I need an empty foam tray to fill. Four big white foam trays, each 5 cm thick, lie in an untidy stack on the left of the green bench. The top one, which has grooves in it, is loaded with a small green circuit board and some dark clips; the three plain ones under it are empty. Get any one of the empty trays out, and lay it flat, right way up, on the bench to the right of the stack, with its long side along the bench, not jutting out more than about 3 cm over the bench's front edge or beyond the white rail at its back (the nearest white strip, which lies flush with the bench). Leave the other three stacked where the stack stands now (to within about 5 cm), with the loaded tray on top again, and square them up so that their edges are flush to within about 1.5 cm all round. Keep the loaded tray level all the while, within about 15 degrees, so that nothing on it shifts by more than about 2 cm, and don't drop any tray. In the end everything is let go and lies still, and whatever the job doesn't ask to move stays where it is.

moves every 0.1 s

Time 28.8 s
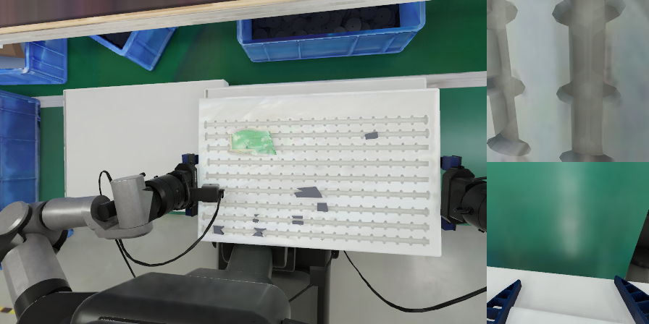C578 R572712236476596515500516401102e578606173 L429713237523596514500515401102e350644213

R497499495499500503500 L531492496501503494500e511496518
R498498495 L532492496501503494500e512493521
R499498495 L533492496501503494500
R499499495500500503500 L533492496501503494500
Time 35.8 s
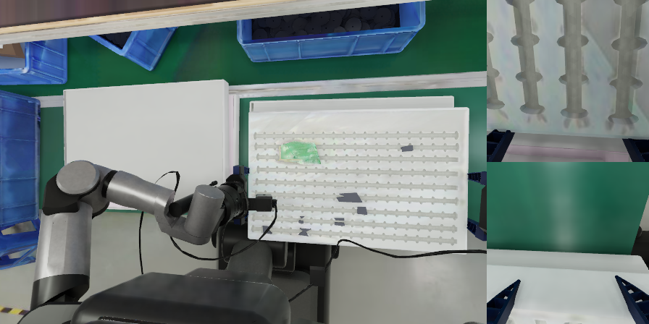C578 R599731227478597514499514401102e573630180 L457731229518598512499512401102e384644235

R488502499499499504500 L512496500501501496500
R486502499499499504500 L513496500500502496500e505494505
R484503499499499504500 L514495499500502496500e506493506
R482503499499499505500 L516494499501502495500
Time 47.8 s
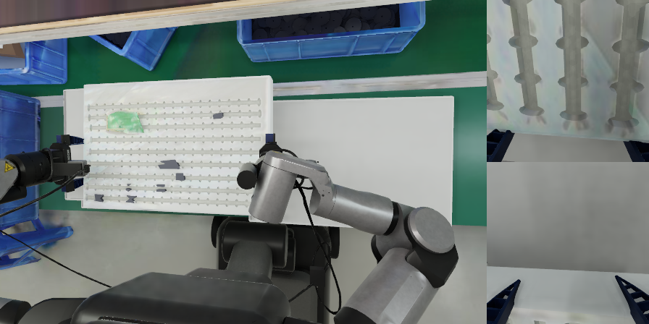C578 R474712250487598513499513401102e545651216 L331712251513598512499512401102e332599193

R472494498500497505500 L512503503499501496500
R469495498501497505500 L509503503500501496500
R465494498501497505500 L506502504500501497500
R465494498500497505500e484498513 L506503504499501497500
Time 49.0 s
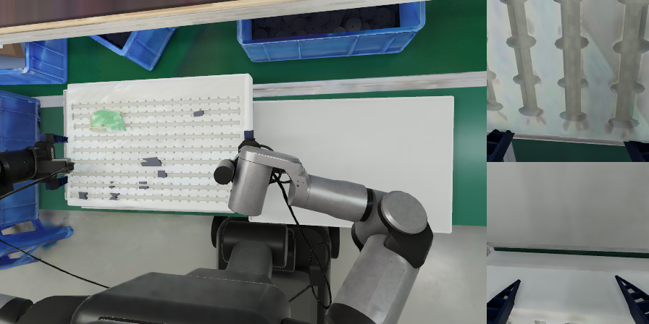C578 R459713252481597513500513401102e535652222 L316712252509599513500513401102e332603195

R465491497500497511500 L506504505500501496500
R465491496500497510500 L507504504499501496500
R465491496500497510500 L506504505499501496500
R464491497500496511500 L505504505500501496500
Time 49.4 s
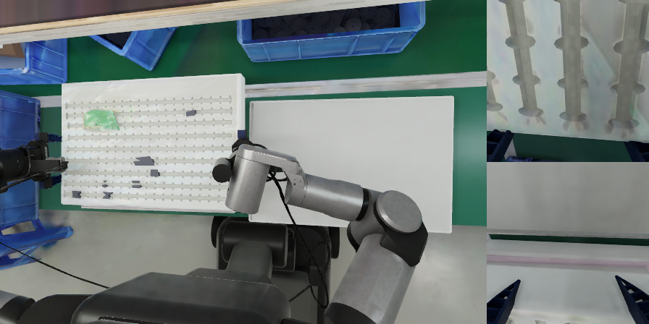C578 R453713253475596513500513401102e534653222 L310712253508599512499512401102e332606196

R464490498501496511500 L505505505500501496500
R464490496500497511500 L505505505500501496500
R466490496500497510500 L507505505500501496500
R468494496500497510500 L508508505500501496500
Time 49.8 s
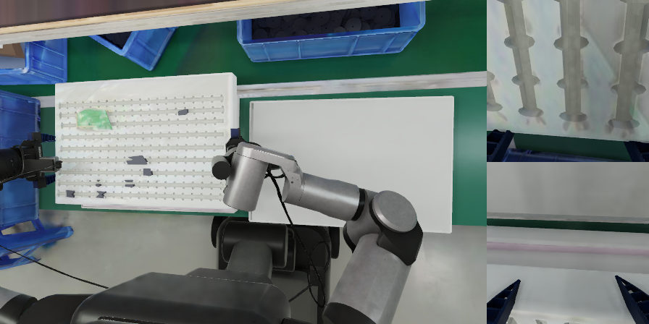C578 R448713254469594513500513401102e532654221 L305712253506599513499513401102e333608198

R470497497500497509500 L508510505500501496500
R471498496500497509500 L507511505500501497500
R472498496500497508500 L506511504500501497500
R474498496500498508500 L508511504500501496500
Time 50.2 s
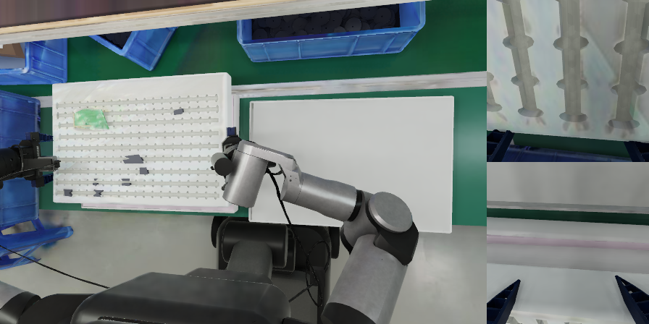C578 R443715254464593512501513401102e531655220 L300715253505599513500513401102e333612200

R481501496500498506500 L509511503500500497500
R487504497500498504500 L510513503
R487501497500499503500 L511510503
R491499498500499502500 L506505501500500498500
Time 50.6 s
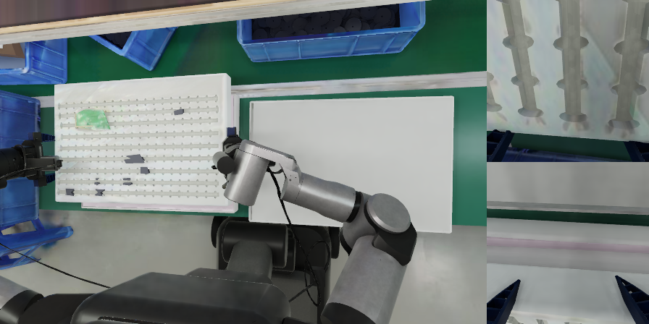C578 R443718255464592512501513401102e531656219 L300717253505599513500513401102e334615201

R495499499500499501500 L501501500500500500500
R500499499 L497501500
R504498499 L493501500
R504500499 L493501495
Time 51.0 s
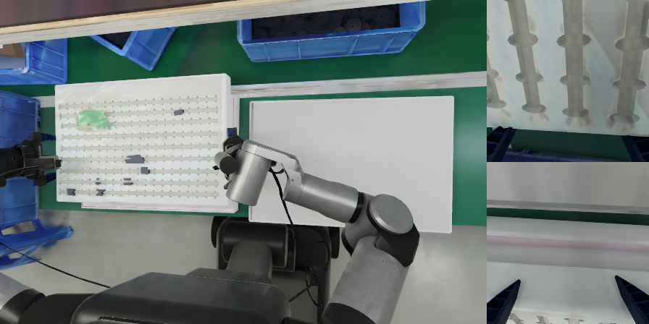C578 R443718254462592512501513401102e532656219 L299718254506599513499513401102e334616202

R503502500 L492500488501499502500
R501503500 L491500484
R502504500 L492499483501500502500
R502505501 L493500484501500502500
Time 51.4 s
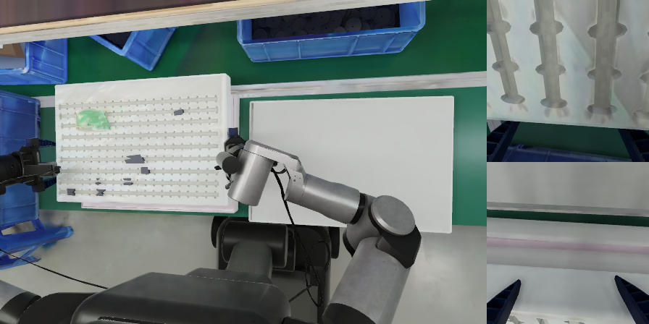C578 R444718254462592512501513401102e532656218 L296718249504599515500515401102e333614198

R502505500 L492499483501500502500
R502504500 L493500486
R500509499499500502500 L495504489501499502500
R499514499497499504500 L498508493
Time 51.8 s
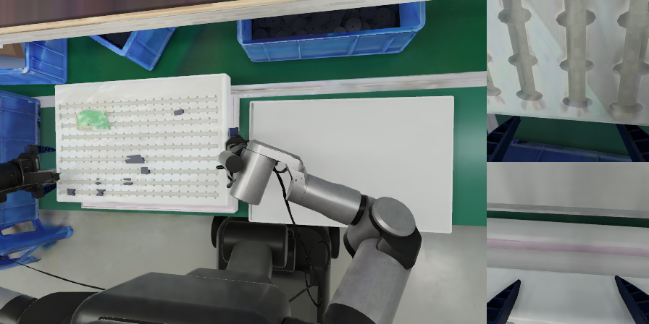C578 R443721254459591511501513401102e533657217 L295719245502599517500517401102e332612195

R500517498495499504500 L499510492
R499516501495500505500 L498511491
R500512501496500503500 L498508493
R499512500496500503500 L497507494500501502500
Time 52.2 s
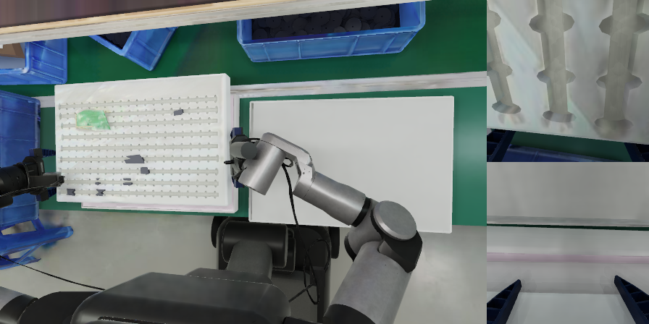C578 R443726254454589505502506400102e533658215 L295722242502599517500517401102e331613194

R497513500496500505500e496507493 L498509494
R498515500496500505500e496508492 L500510492e499507493
R498514499496500504500 L499510492e499507493
R498512500496500503500 L499509493
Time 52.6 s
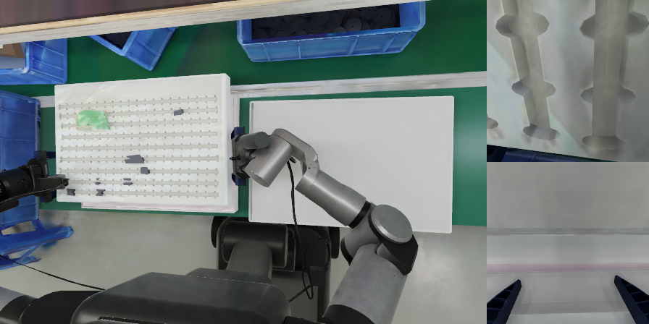C578 R441731254448585500502501400102e532660214 L295726240501599517499517401102e331615192

R496507500497500502500 L501505495
R493503500 L504501499
R491500500 L505499498
R494500500 L502499498
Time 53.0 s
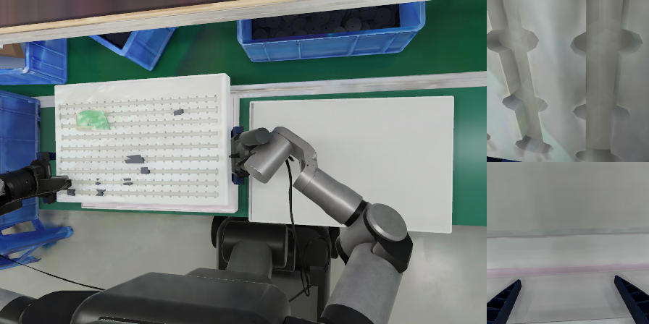C578 R440732254447585499502499400102e530661214 L297727240500599517499517401102e331614191

R494499499 L504501499
R492498498501500501500 L506502500500500499500
R491497497 L508503500
R490495496500499503500 L509504500500501497500
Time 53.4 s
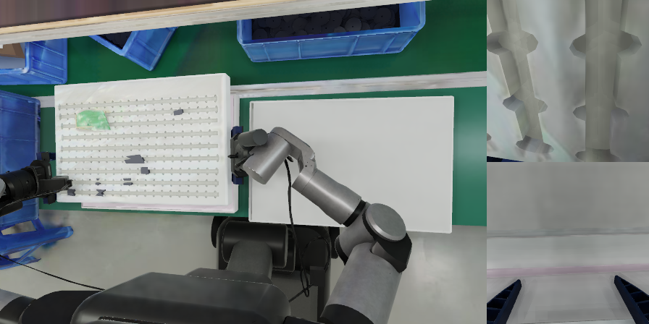C578 R440732254448585500501500400102e530661214 L297727240500599517499517402102e331614191

R488495496499499503500 L511504500500501497500
R487494495499499503500 L512505501500500497500
R486493495500499504500 L514505501499501497500
R485493494500499504500 L516506501499501496500
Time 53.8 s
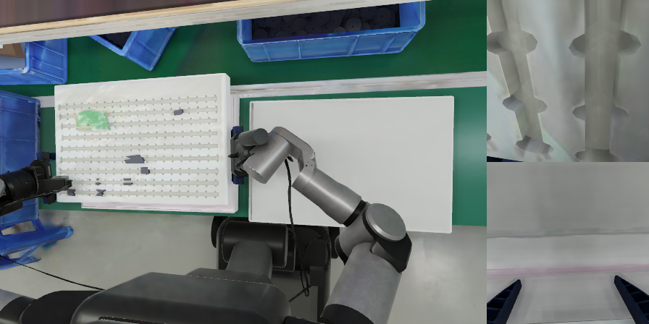C578 R439732254447585499501500400102e530661214 L297727240500598517499517402102e331614191

R484492494500499504500 L517506501500501496500
R484488494500499504500 L516502501500501496500
R484483494500499504500 L516497501499501496500
R484484495499498504500 L516498502499501496500
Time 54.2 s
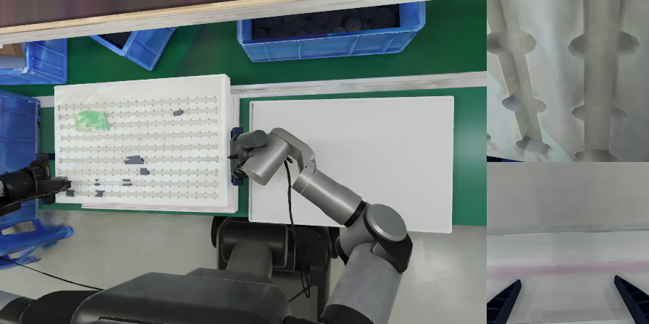C578 R439731253448585499501499400102e530661214 L297725239500599517498517401102e331612191

R484487497500498504500 L516501503500500496500
R484489497500499505500 L516504503500500496500
R484490496500499505500 L516504503500501496500
R484490496500499505500 L516504503500501496500
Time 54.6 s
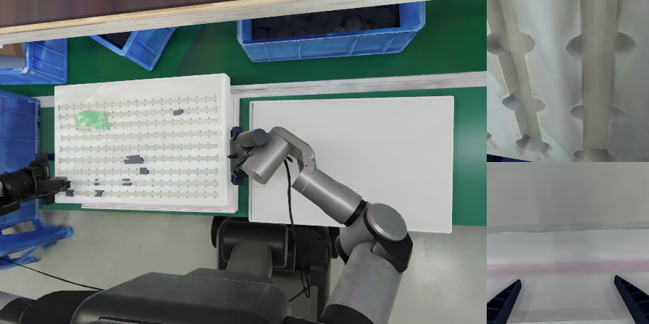C578 R440731254448585499501499400102e530661214 L297725239500599517498517401102e331612191

R484489496500499505500 L515504504500500496500
R484489496500499504500 L515504504500500496500
R484490496500499504500 L515504503500500496500
R484490496500499505500 L515504503500500496500
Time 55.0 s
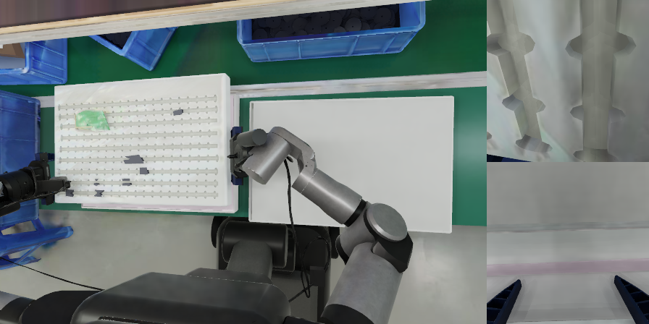C578 R440731254448585499501499400102e530661214 L297725239500599517498517401102e331612191

R484490496500499505500 L515504503500500496500
R484490496500499505500 L515504503500500496500
R487490492500499504500 L518504498500500495500
R490490487500499504500 L522504493500500494500
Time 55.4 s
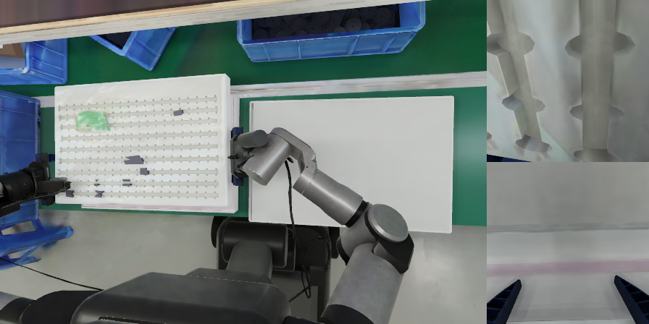C578 R440731253448585499501500400102e531661213 L298725238500599517498517401102e330611190

R492490483500499504500 L524504490500500493500
R493491483499499505500 L524504489500500493500
R492491484499499505500 L523504490500500494500
R492490485500499504500 L522504491500500494500
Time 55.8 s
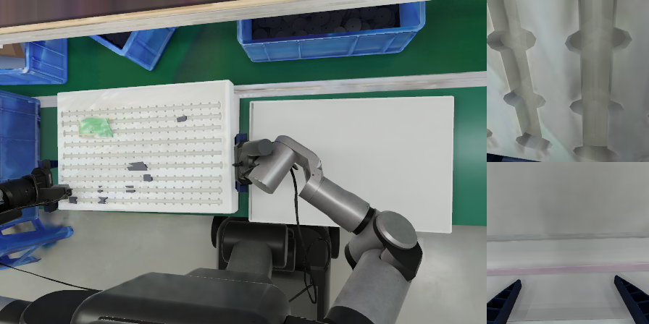C578 R443731248448585499502500400102e535661210 L301725233504599517498517401102e330609188

R491490486500499504500 L521504493500500494500
R489491488499499504500 L520504495500500495500
R488493491500499497500 L517504498500500495500
R487494494500499490500 L515504501500500494500
